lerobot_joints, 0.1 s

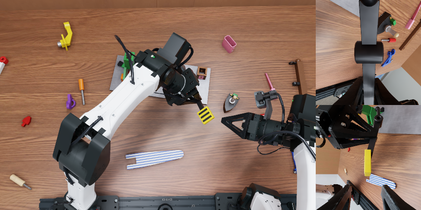R joints -18 62 47 -65 -63 -9, 218 -167 209, 37 80 -46, 14 -54 -83, 38. L joints -37 113 97 -54 35 -64, 304 -90 164, -13 -63 -77, 40 -74 54, 11. Camera 27 32 912, 33 -1 -95, -2 -100 0
{"right_j1.pos": -18.5, "right_j2.pos": 61.8, "right_j3.pos": 47.1, "right_j4.pos": -64.9, "right_j5.pos": -62.8, "right_j6.pos": -9.1, "right_grip.pos": 41, "left_j1.pos": -36.6, "left_j2.pos": 113.2, "left_j3.pos": 96.8, "left_j4.pos": -54.4, "left_j5.pos": 35.0, "left_j6.pos": -63.6, "left_grip.pos": 12}

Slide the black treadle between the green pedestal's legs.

{"right_j1.pos": -11.2, "right_j2.pos": 59.0, "right_j3.pos": 42.5, "right_j4.pos": -51.4, "right_j5.pos": -60.6, "right_j6.pos": 6.3, "right_grip.pos": 41, "left_j1.pos": -36.6, "left_j2.pos": 113.2, "left_j3.pos": 96.8, "left_j4.pos": -54.3, "left_j5.pos": 35.0, "left_j6.pos": -63.6, "left_grip.pos": 0}
